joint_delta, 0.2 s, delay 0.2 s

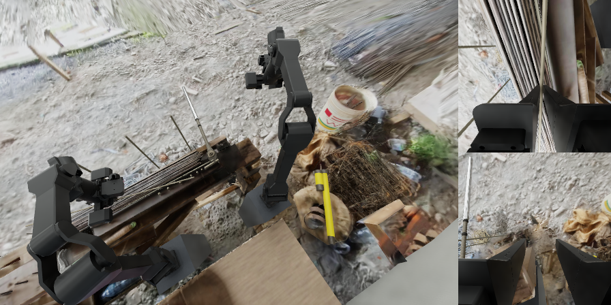R joints -28 108 109 -69 -1 -2, 387 -432 214, 34 -16 -93, -43 -90 0, 39. L joints 13 96 74 -69 0 116, 287 300 108, -1 0 -100, -97 23 1, 3. Camera -26 -4 747, 37 -23 -90, -51 -86 1

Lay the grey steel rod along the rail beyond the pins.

R500500500500500500501 L370424395530500234497
